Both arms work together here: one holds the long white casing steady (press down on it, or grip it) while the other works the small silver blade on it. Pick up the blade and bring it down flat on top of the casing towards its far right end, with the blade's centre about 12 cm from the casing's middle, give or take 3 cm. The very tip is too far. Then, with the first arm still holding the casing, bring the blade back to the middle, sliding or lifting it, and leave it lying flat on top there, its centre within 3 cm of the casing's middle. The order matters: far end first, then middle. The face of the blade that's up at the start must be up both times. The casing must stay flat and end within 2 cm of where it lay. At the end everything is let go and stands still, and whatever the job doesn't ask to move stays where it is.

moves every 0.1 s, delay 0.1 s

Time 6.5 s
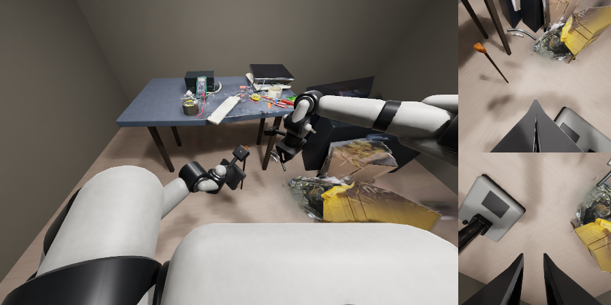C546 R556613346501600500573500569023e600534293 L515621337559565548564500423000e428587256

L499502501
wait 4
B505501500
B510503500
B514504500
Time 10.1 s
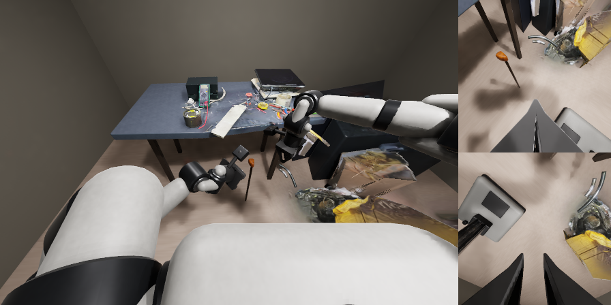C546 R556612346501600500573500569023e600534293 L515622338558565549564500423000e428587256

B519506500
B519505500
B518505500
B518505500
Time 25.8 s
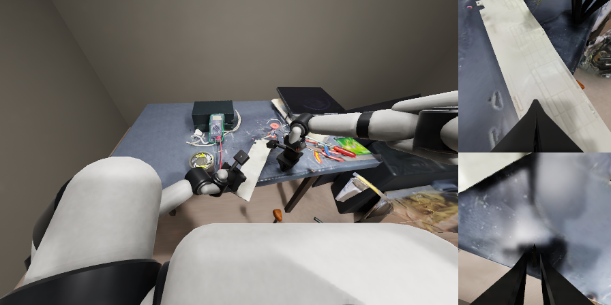C546 R563636352500600500574500568015e592535298 L516630340559563550564501423000e426583261

R499503499500500500495 L499502499
R498503498500500500495 L500502500
R498503498499500500495 L500502500
R499503498499500500495 L500502499
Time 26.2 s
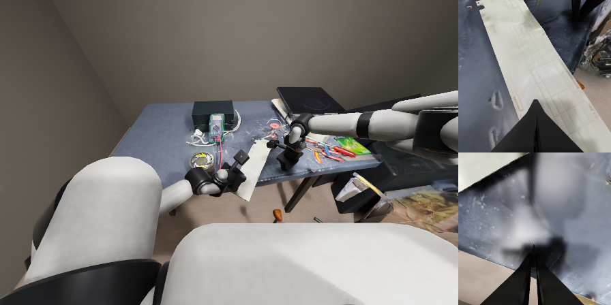C546 R564636352500600500574500568005e592535298 L516630340559563550564501423000e426583261

R498503497 L499502499
R498503498 L499502500
R498503498
R498503497499500501507 L500502499
R498503498 L500502500
R498503498 L500502500
R498503497
R498503498 L499502500
R498503498 L499502499
R498503498 L500502499
R498503498 L500502499
R498503498 L500502500
R498503498
R498503498
R498503498 L499502499
R498503498 L499502499
R498496500
R498489502 L500502500
R494472507500498500500 L500502499
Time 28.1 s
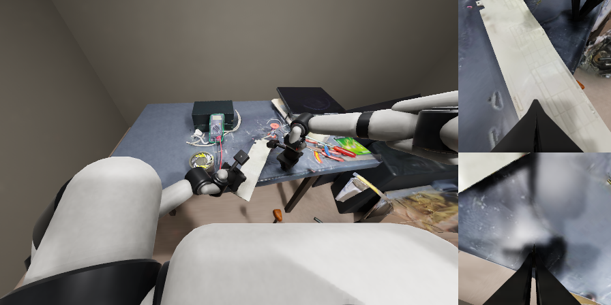C546 R563636352499600499574501568004e592534298 L516630340559563550564501423000e426583261

R491459511501497499500
R485460523502496499500 L499502500
R481471529502497499500
R482483524501497499500 L500502499
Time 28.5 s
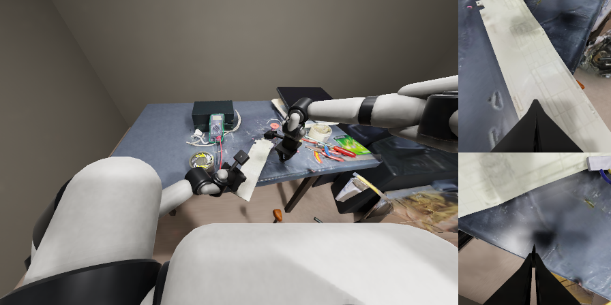C546 R558624357499600499571501570004e589529299 L516630340559563550564501423000e426583261

R482490522500497499500 L500502500
R482493527500497499500
R482494526501497499500 L499502499
R480499526501496499500 L499502500
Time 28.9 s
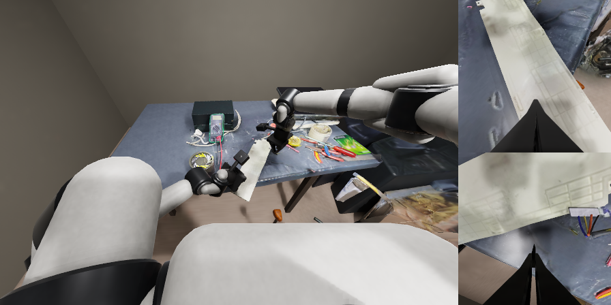C546 R552622366499600498569502573004e579529305 L516630340559563550564501423000e426583261

R484502528501497499500 L500502499
R484503527
R487501515 L500502500
R492505511501498500500
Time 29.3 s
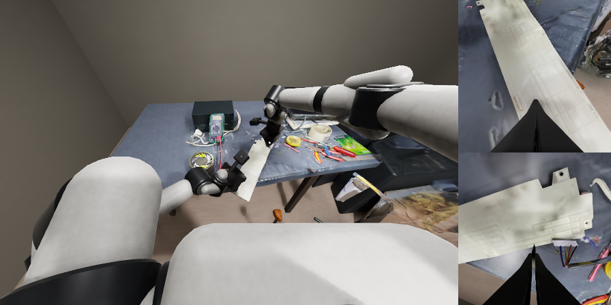C546 R546622377500600500566500575004e567531309 L516630341559563550564501423000e426583262

R497508511
R501508511500499499500 L499502499
R497507508 L499502500
R496505507e491507502
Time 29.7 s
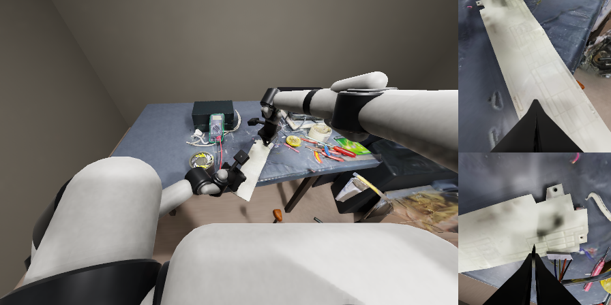C546 R546625380500600500565500576004e561534310 L516630341559563550564501423000e426583262

R497504507501499500500e493506502 L500502499
R500504506 L500502499
R501504506 L500502500
R499504506500499500500
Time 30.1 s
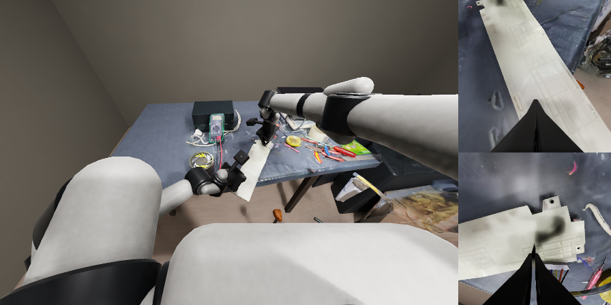C546 R545627383500600500564500577004e557536310 L516630341559563550564501423000e426583262

R498502504 L500502499
R499500502 L499502500
L499502500
R501499502
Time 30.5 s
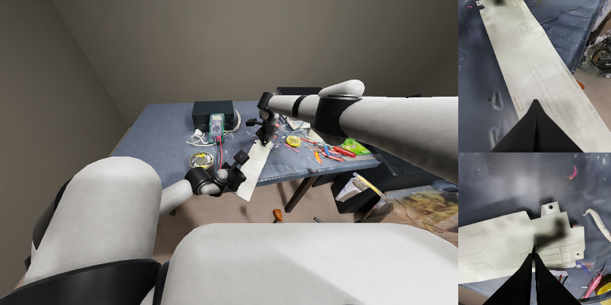C546 R544628384500600500563501577004e554537311 L516630341559563550564501423000e426583262

R501499502 L500502499
R501498501 L500502500
R501498501
R502498501
